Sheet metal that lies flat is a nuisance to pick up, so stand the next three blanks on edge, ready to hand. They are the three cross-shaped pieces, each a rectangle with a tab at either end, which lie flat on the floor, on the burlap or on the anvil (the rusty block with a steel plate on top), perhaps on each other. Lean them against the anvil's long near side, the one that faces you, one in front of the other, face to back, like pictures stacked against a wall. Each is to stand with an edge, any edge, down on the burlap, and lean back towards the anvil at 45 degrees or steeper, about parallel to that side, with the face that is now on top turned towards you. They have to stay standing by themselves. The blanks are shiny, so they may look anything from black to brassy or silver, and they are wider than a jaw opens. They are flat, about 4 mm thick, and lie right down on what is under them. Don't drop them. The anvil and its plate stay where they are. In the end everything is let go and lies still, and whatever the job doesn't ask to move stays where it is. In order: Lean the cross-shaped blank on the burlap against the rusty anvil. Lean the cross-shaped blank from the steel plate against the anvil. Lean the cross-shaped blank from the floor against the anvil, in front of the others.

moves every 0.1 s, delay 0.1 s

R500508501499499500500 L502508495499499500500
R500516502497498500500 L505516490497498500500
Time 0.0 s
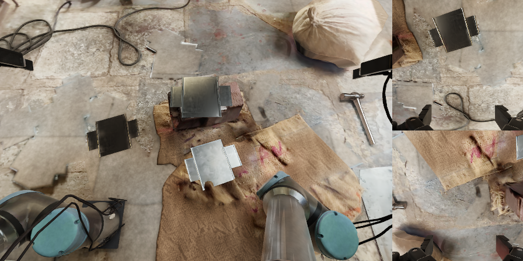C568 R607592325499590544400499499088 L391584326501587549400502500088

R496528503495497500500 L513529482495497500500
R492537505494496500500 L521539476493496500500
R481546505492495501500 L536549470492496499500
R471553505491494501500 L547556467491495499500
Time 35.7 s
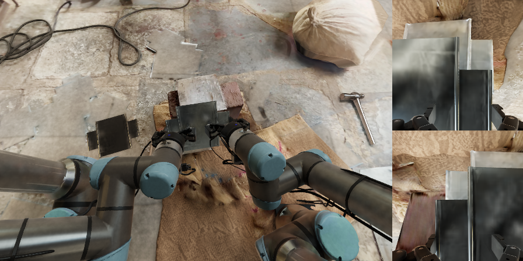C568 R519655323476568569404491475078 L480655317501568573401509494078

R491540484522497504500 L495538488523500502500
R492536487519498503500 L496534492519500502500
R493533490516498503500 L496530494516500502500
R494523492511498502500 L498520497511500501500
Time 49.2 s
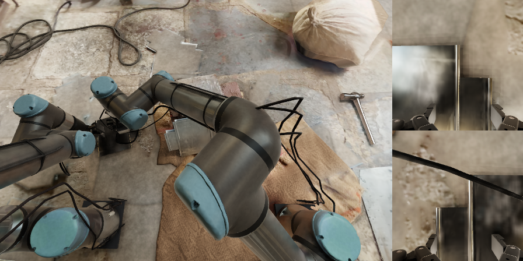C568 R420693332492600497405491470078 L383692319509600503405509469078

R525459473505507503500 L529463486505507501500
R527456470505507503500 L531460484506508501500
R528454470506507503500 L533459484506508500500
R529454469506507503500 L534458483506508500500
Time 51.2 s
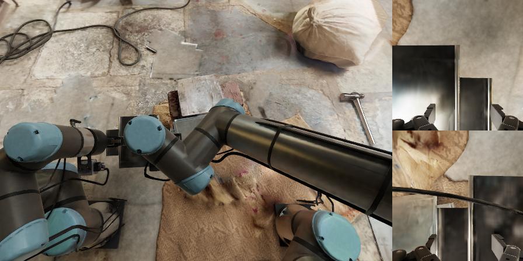C568 R468653304490594532401492491078 L429653302506594533400508497078

R556494497519498502500 L563495496519499499500
R556499500521497503500 L563500498521498499500
R556505503522496503500 L562506500523498500500
R555509506524495503500 L562510502524497500500
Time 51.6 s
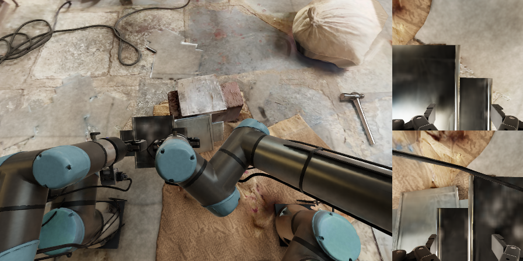C568 R482652303489588546401493489079 L443652301505588547400507497078

R553514508525495503500 L560515504525497500500
R551517511525495504500 L558519506526497501500
R549521513526495504500 L556523508526496501500
R547524514525495504500 L554526510526496501500
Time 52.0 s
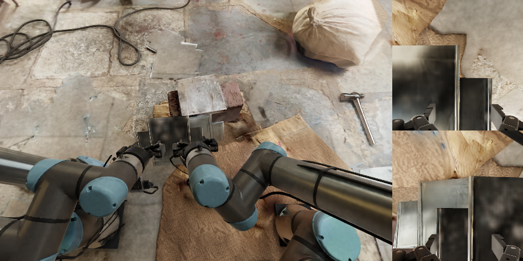C568 R496656306485577562401494484079 L456656302501577564400506495078

R545526515525495504500 L552528512525496501500
R543527516524494504500 L550529513524497501500
R538526515521495504500 L545528513522497501500
R534525515519495503500 L541527513520498501500
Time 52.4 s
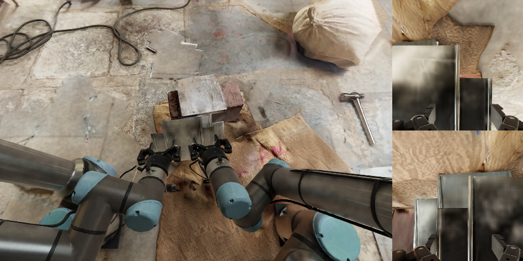C568 R507663311481562576402495479079 L468663305497562578400504493078

R528521512516495503500 L534523511516498500500
R523518511513496502500 L529519510513499500500
R515512507509497502500 L521513507509499500500
R508507504506498501500 L515507505506500499500
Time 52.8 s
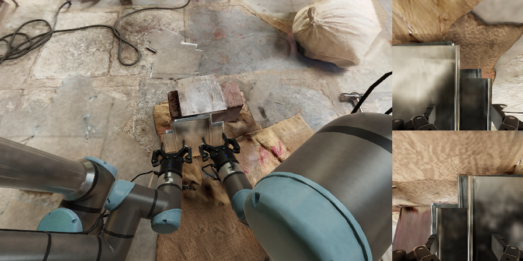C568 R515669314477550583403496476079 L476669308494550586400504491078

R503503501503498501500 L510503502503500499500
L507501501
L505499500
R498500499 L505498500
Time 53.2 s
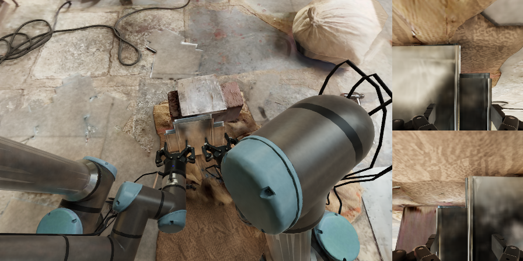C568 R517670315476547585403496475078 L478671309494547588400504491078

R497499499 L504498500
R497499499 L504498500
R497499499 L504498500
R497499499 L504498500
R503499500 L498498499
R508499501 L493498498
R510495502499499500500 L491494497499500499500
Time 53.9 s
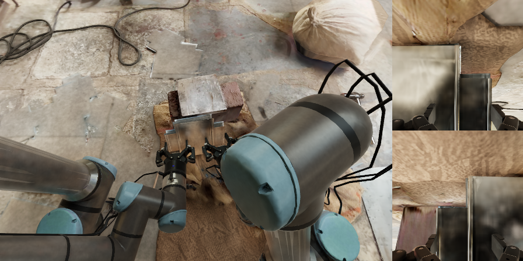C568 R517670315475547585404496474078 L478671309494547588400504491078

R512492503498500500500 L489491498498500499500
R513480504494500499506 L487480499493500499505
R513468505490500498506 L486469500490500498506
R520456508486500497508 L477455499485500497508
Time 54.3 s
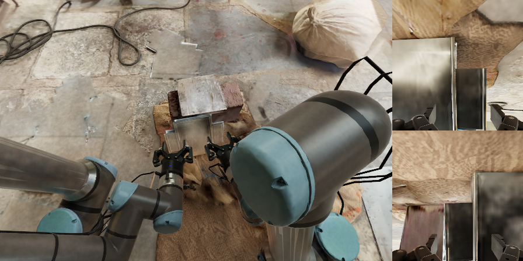C568 R520668316475549583404495474078 L475669308495549587401505491078

R519461506487500498508 L480462499487500498508
R525455507486500498500 L472454498484500497505
R522464504488500498500 L478466499488500498500
R531457507486500498500 L465456497485500497500
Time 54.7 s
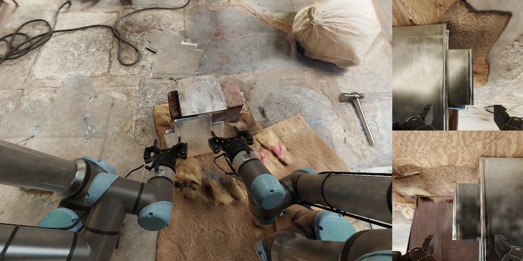C568 R524659318476559577404495474085 L470659308496559581401506490085

R528463505489500498500 L472466498489500498500
R538454509486500498500 L460455496485500497500
R532461506488500498500 L468465497488500498500
R541451509485500498500 L458455496485500497500
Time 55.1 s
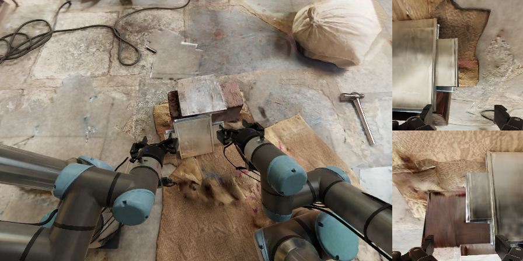C568 R531650320477567570403494475086 L463650308497567574401507489086

R550442511482500497500 L449446495482500497500
R554433512479500497500 L444437495479500496500
R555427512477501496500 L442430494477500496500
R546429509478501497500 L450432495478501496500
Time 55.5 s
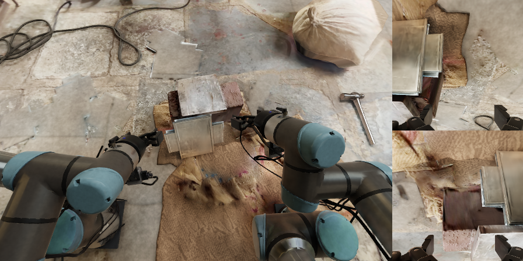C568 R542637324480578560403493476086 L452638307498577564401507488086

R537433507479500497500 L459435496479501496500
R525444504483500498500 L472446498483501496500
R516455503486500498500 L482456499486500496500
R509470501491500499500 L490471500491500497500
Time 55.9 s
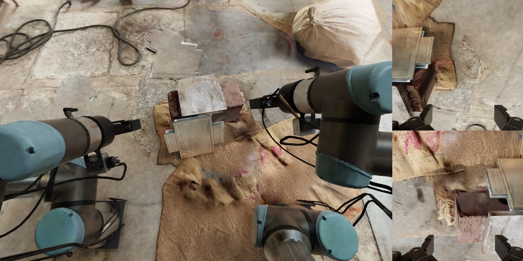C568 R552622326482587545403491478086 L442623306501587549401508487086

R505481501495500499500 L495482500494500498500
R503489500 L498490500497500499500
R501494500 L499495500
R501497500 L500497500
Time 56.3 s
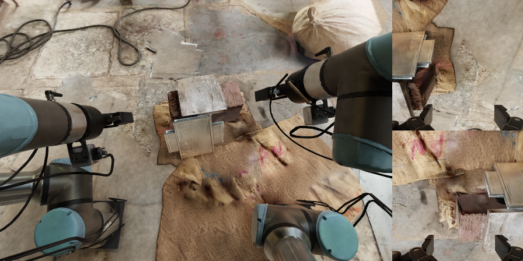C568 R553616326483590540403491478086 L440617306502590544401509486086

hold
hold
hold
hold
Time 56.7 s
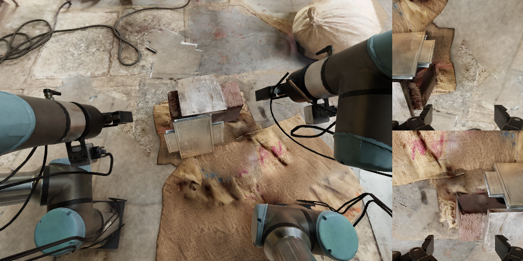C568 R553616326483590540403491478086 L440617306502590543401509486086

hold
hold
hold
hold
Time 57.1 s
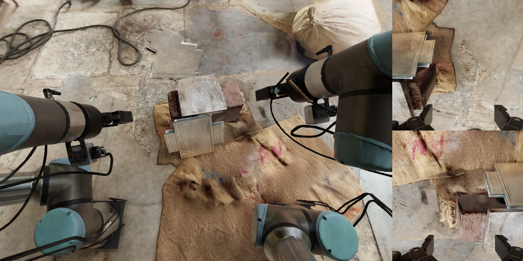C568 R553616326483590540403491478086 L440617306503590543401509486086

hold
hold
hold
hold
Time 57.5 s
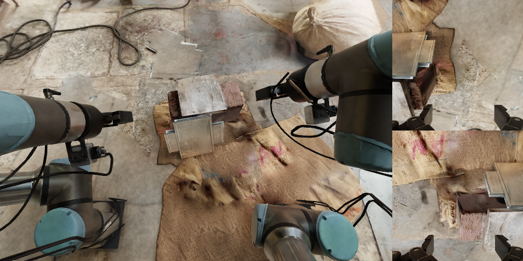C568 R553616326483590540403491478086 L440617306503590543401509486086

hold
hold
hold
hold
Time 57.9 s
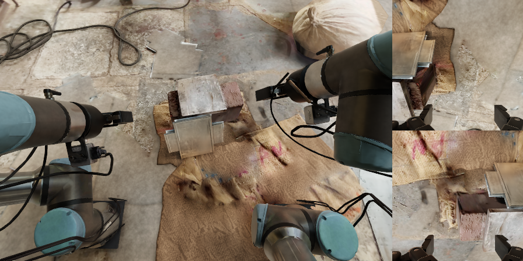C568 R553616326483590540403491478086 L440617306502590543401509486086

done
